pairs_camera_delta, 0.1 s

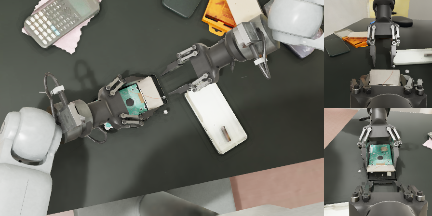R 15 -56 859, -75 38 54, -41 -91 7, 46. L -28 -32 849, 73 -31 61, 43 90 -6, 73. Camera 858, 16 -15 -98

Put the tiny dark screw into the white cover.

R: position x=+0 y=+0 z=+0 grip=-1 | L: position x=-6 y=+3 z=+2 rotation rx=+3.1 ry=+7.5 rz=-1.1 grip=-4
